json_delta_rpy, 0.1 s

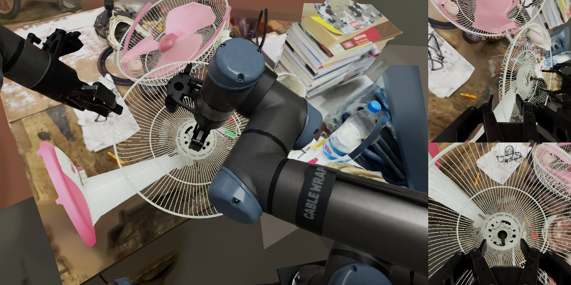R 415 -58 194, 26 11 -96, 85 -49 18, 72. L 470 154 237, 3 -55 -83, -36 -78 51, 50. Camera 60 3 746, 49 -14 -86, -16 -98 7

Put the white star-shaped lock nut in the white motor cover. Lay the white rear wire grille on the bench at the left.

{"right": {"position": {"x": 1.6, "y": 0.6, "z": -5.3}}, "left": {"position": {"x": -0.1, "y": -1.3, "z": -0.9}, "rotation": {"roll": 0.3, "pitch": 0.0, "yaw": 0.1}, "grip": 0.11}}
